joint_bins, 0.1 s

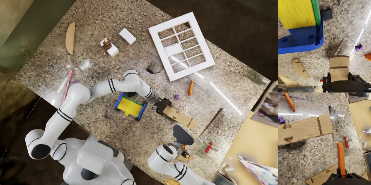R joints 68 44 -118 -124 -80 -113 270, 251 -328 184, 14 -40 -91, -25 -90 36, 10. L joints -97 -99 126 35 66 68 56, 386 -179 141, -6 -65 -76, 100 -8 0, 50. Camera 292 -54 1163, 10 5 -99, 48 -88 1

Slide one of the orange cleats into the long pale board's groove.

141 133 124 126 135 125 137 0 128 128 128 128 128 128 128 33
